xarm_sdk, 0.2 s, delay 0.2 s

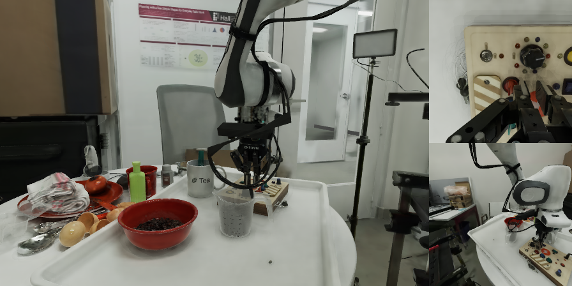R 530 -212 60, 0 1 -100, 100 -8 0, 13. Camera 341 487 307, 39 -90 -18, -92 -40 1
arm.set_servo_cartesian([529.9, -212.1, 60.3, -180.0, -0.3, 85.2])
arm.set_gripper_position(129)

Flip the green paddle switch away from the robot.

arm.set_servo_cartesian([500.8, -241.4, 91.6, -179.8, 0.1, 85.1])
arm.set_gripper_position(0)
